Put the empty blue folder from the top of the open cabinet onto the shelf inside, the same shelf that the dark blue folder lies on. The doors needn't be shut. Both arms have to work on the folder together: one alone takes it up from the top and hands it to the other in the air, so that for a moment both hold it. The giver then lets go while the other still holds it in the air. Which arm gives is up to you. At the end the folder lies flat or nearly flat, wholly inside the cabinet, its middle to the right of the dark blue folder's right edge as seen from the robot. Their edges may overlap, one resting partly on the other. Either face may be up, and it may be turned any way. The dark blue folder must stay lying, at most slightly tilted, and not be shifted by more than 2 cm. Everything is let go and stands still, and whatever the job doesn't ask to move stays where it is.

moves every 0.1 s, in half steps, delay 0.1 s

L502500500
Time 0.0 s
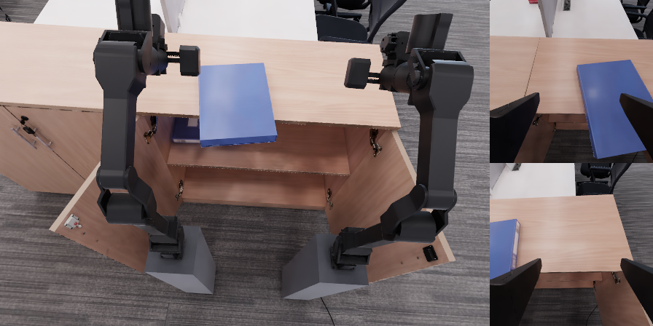C561 R581623383503567574600503493087 L455621391504564577600499495087

L506506496500498496500
L510510493501494490500
L517514489503490484500
L523516484505488480500
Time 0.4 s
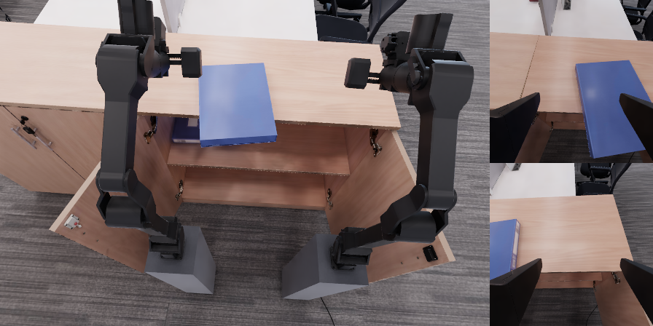C561 R581623383503567574600503493086 L457623390505564577600495498086

L524520478506486475500
L528526476508484471500
L530532472508482467500
L532538468507482463500
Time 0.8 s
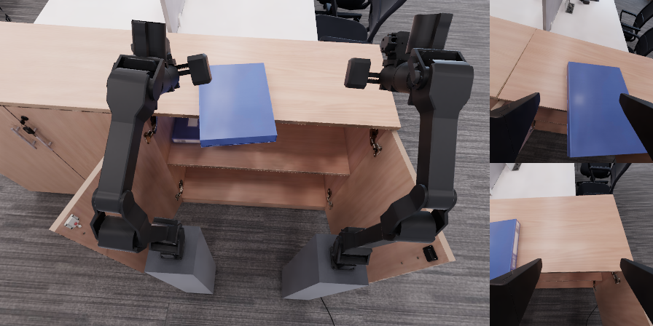C561 R581623383503567574600503493086 L462627386507559580597478508086

L530546466507482459500
L531554464505482456500
L529560462505484456500
L527562462507484453500
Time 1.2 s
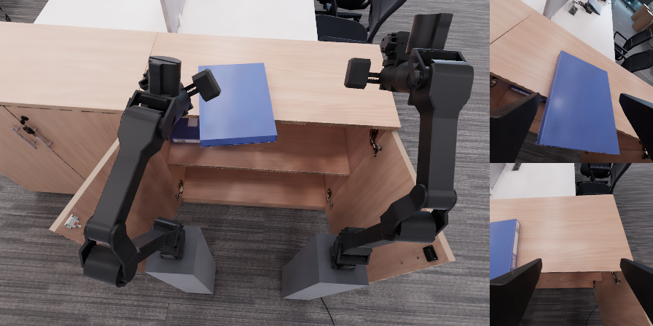C561 R581623383503567574600503493086 L469637379512553584585451519086

L525568462504484452500
L523572462502484450500
L521572462502486450500
L519576464502488452500
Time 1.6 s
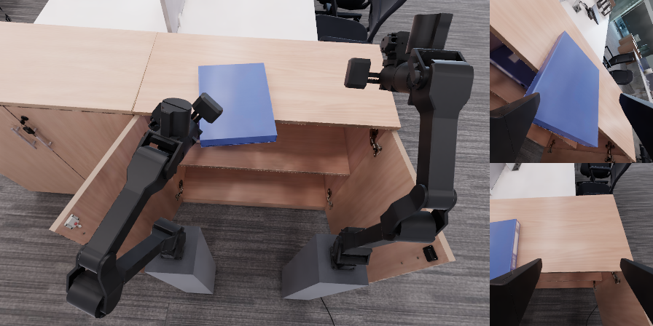C561 R581623383503567574600503493086 L474650370517545587562426526086

L518574469501490454500
L514572473499490456500
L512566475499492460500
L510560477499494464500
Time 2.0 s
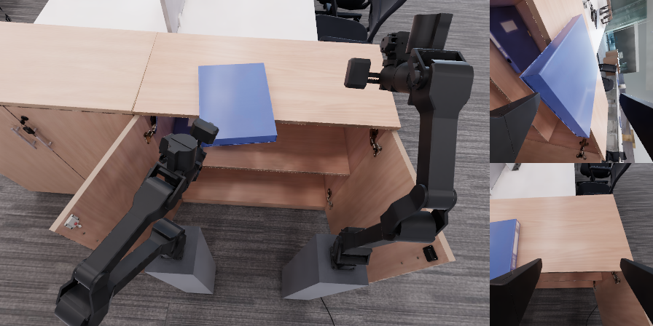C561 R581623383503567574600503493086 L477665364523538589534411530086

L509552481500496468500
L507542485498496474500
L503532490499496482500
L502520494499498490500
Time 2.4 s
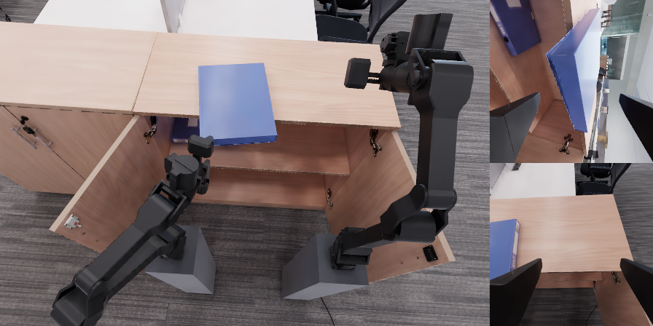C561 R581623383503567574600503493086 L478675360527534590514406531086

L500506498
hold
hold
hold
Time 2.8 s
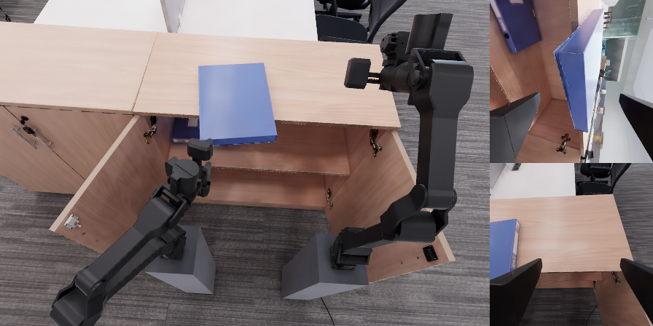C561 R581623383503567574600503493086 L478676360527533590511406531086

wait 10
L503504510504500500500
L505510518508498497500
L510514521510500495500
L510514523512502495500
L505510516508500497500
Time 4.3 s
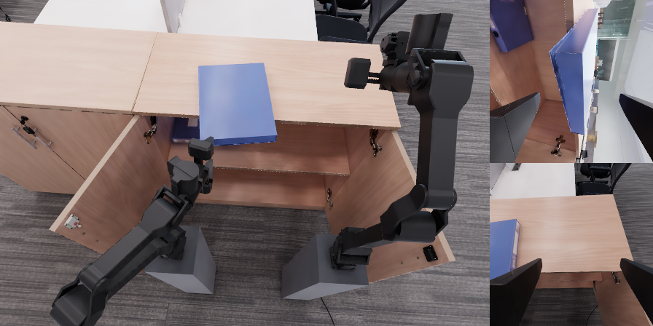C561 R581623383503567574600503493086 L479677363528526592508403524086

L505508516508500499500
L507514520508500499500
L503508516506500498500
L507506516506500498500
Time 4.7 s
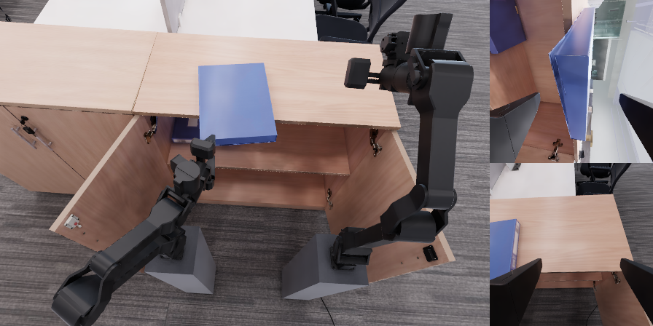C561 R581623383503567574600503493086 L480679366528520594507402519086

L508504522510500495500
L507504516508500497500
L505504516506500500500
L507502520508500497500
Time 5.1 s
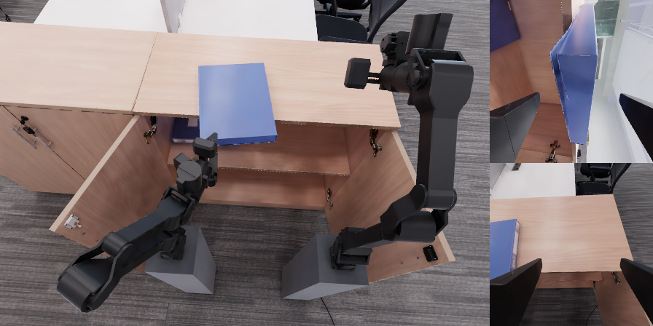C561 R581623383503567574600503493086 L482681370529517594506401516086

L505504518508500497500
L505504516506500498500
L505504516504500500500
L505502516506500500500
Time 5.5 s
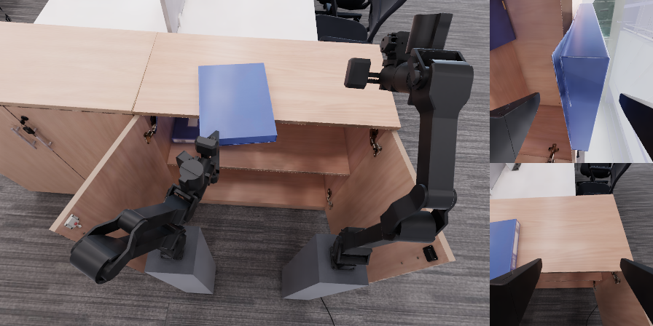C561 R581623383503567574600503493086 L483682373529512595505401511086

L505502514
L505500514504500498490
L505502512504500498490
L503498512
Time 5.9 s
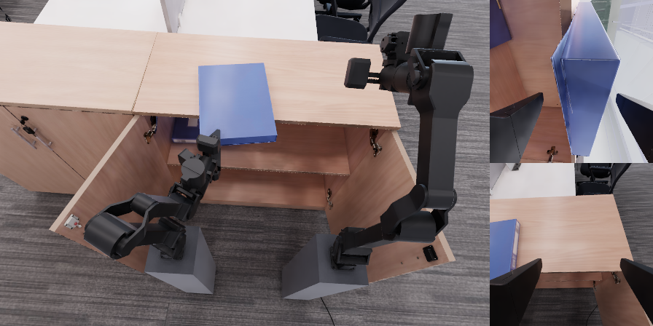C561 R581623383503567574600503493086 L484683376529509595504400509075

L503500510
L503502508502500500500
L503500508
L502498506
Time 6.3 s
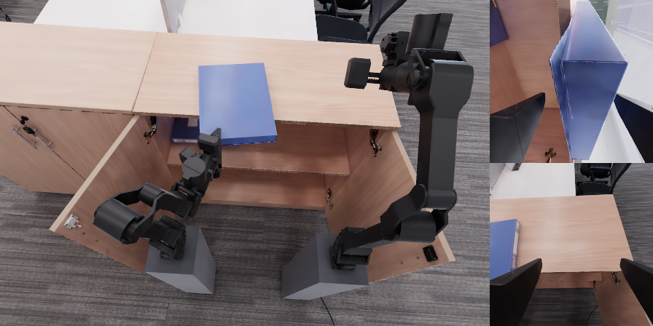C561 R581623383503567574600503493086 L484683377529507595503400507075

L504500506502502500489
L505500508502500498489
L505500510
L503498510502500498506
